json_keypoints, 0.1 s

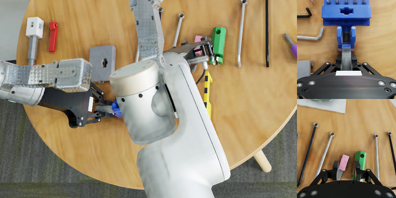R 606 -56 51, 63 -5 -77, 14 -97 17, 27. L 500 108 19, 1 -51 -86, -100 -1 0, 14. Camera 309 -208 715, 28 31 -91, 10 -95 -29
{"right": {"points": [530.1, -50.2, 143.4, 602.7, -32.9, 46.6, 609.4, -78.7, 54.8]}, "left": {"points": [499.1, 169.0, 122.6, 483.2, 108.0, 19.1, 517.2, 108.4, 19.2]}}

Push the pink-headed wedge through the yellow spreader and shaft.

{"right": {"points": [533.2, -45.1, 138.5, 605.7, -28.1, 41.3, 610.5, -75.1, 48.4]}, "left": {"points": [498.9, 169.0, 122.3, 489.9, 108.2, 18.8, 509.9, 108.4, 18.9]}}
